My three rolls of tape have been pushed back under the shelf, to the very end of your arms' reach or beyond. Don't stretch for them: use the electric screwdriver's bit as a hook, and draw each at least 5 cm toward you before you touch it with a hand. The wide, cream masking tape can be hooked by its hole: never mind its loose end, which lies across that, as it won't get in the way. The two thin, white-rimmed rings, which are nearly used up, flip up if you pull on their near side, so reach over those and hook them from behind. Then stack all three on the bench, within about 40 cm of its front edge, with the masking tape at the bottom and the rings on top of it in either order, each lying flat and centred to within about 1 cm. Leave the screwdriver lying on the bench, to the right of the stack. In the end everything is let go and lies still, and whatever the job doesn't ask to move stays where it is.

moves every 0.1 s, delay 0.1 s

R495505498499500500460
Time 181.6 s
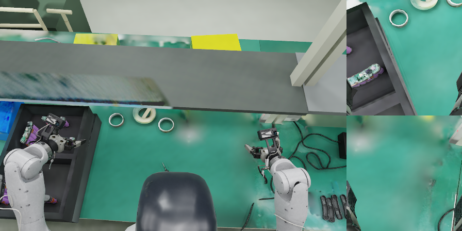C563 R594753350485559579598500518121e604766237 L396749358536559572590499456121e383753245

R489509497497499499460
R476519492494498498460e515488491
R468526489492497497476e520484490
R459537485489495495488
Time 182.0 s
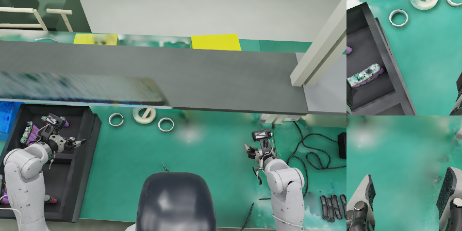C563 R585760348485565575598500520070e607764236 L396749358536559572590499456121e383753245

R454540484488496495500
R450540483488495495500e510488512
R449538484489495496500e511487518
R453539484489495495500
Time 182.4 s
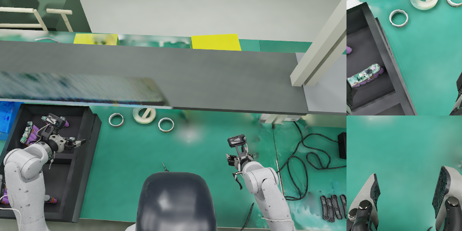C563 R566777342486577562597498525067e609762239 L396749358536559572590499456121e383753245

R451539483488495495500
R449539484488495496500e486505532
R447538485488495497500e484503533
R451538485489495496500
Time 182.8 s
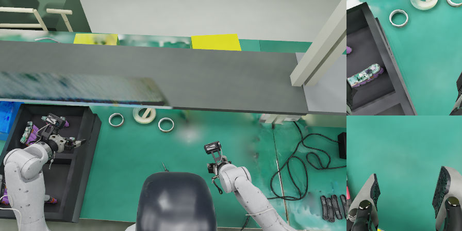C563 R546794336488588546595497531067e605763250 L396749358536559572590499456121e383753245

R449538485489495496500
R448539484488496496500e475499538
R449538485488496496500
R451538486489495496500
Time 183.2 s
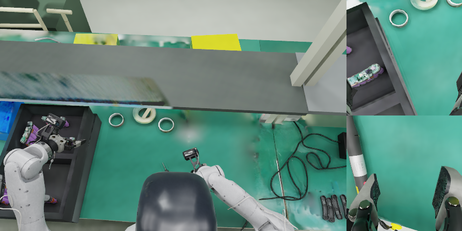C563 R526811330490595529593499536067e595764264 L396749358536559572590499456121e383753245

R450538485489495496500
R455534485489496496500e461500526
R460529488491497497500e464498523
R472519495495498498500
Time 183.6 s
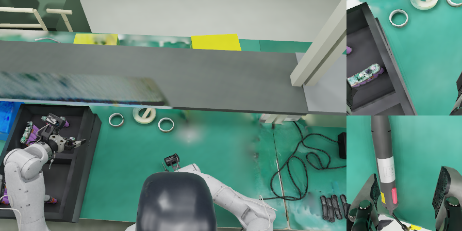C563 R508826325493599513591501541067e582765274 L396749358536559572590499456121e383753245

R481513495496498498500
R491506498
R496501499e499495506
Re503495505
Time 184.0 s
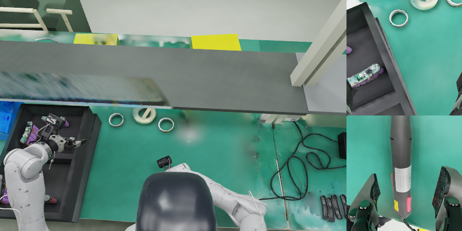C563 R503829323494599509591502542067e576765277 L396749358536559572590499456121e383753245

R502500503
R502501501
hold
hold
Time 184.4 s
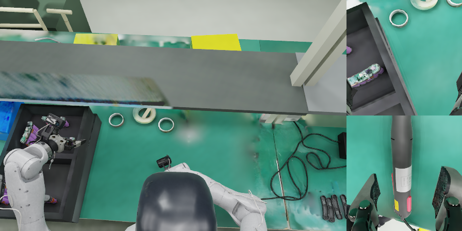C563 R503829324495599510591501542067e576764278 L396749358536559572590499456121e383753245

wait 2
R497508500
R495516500500501500500
R493528497
R492535497500501500500e489506496
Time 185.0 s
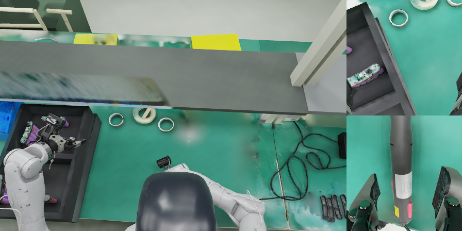C563 R502837324494599511591501541067e574766277 L396749358536559572590499456121e383753245

R495531496e492503498
R499522498
R499512499
R498508498
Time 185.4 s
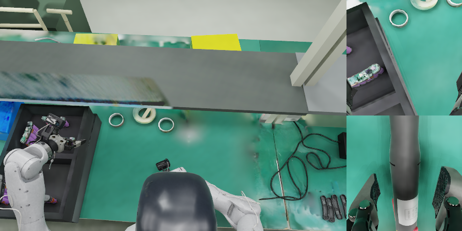C563 R502845324495599511592500540067e572767276 L396749358536559572590499456121e383753245

R498503499
R498501499
R498500499
R498500499
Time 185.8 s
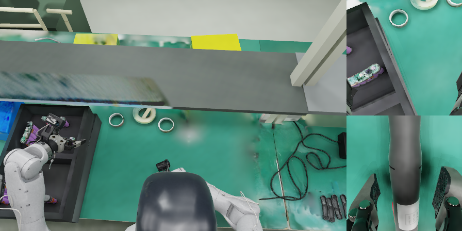C563 R501845324495599511591500540067e571767276 L396749358536559572590499456121e383753245

hold
R498500499
hold
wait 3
R500500500500500500460
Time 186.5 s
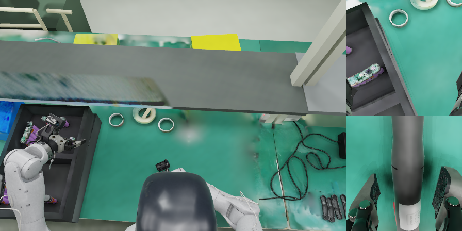C563 R501845324495599510591500541067e571767276 L396749358536559572590499456121e383753245

R500500500500500500460
R500500500500500500460
R500500500500500500464
R500500500500500500466
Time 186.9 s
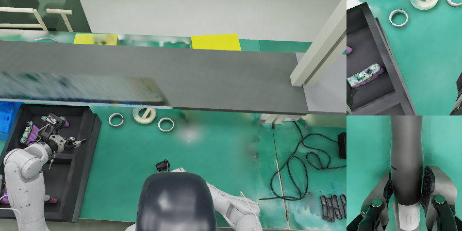C563 R501845324495599510591500541035e571767276 L396749358536559572590499456121e383753245

R500500500500500500466
R500500500500500500466
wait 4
R500496500
R500492500
R499483501
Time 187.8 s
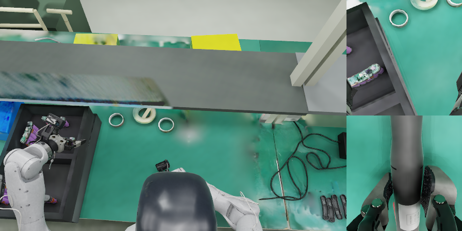C563 R501844323495599510591501541035e572767276 L396749358536559572590499456121e383753245

R499476504500500502490
R494471509499502506490
R490469514497504508490e507489511
R483471521495506513490e502490510
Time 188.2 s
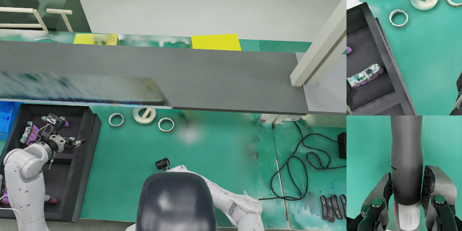C563 R498835324488599506592509539035e573765278 L396749358536559572590499456121e383753245

R478473527495508517490
R476475529493509520490
R472477527491509522490
R473478528491510521490
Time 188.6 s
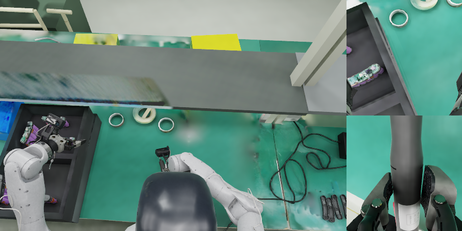C563 R489826334461592499589537526035e571764280 L396749358536559572590499456121e383753245

R472477527491509521490
R471476527491509522490
R471476527491510522490
R475479524492508519490
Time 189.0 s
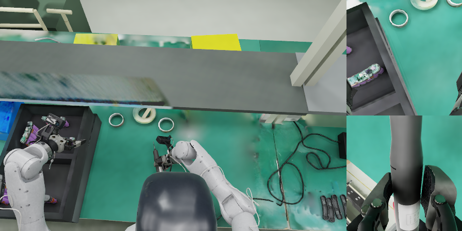C563 R478818345435576496575565509035e564764281 L396749358536559572590499456121e383753245

R477480521493507517490e483492509
R483484516495505512490
R490488512497503507490
R494492507499501504490
